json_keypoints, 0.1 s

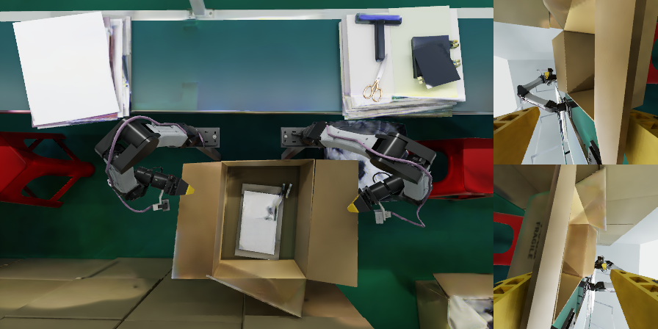R -265 -369 70, -49 80 -34, -14 31 94, 90. L -211 225 79, -30 -88 -36, 4 37 -93, 94. Camera -192 -11 1021, 8 2 -100, 0 -100 -2
{"right": {"points": [-205.9, -465.5, 110.2, -257.4, -386.2, 18.0, -273.0, -352.3, 122.0]}, "left": {"points": [-175.4, 330.7, 122.5, -208.7, 245.6, 26.1, -213.3, 203.7, 132.2]}}

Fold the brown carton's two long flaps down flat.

{"right": {"points": [-208.0, -422.1, 169.7, -257.5, -343.5, 75.6, -277.3, -309.9, 179.5]}, "left": {"points": [-189.4, 283.8, 166.4, -209.1, 190.8, 73.5, -214.2, 154.1, 181.8]}}
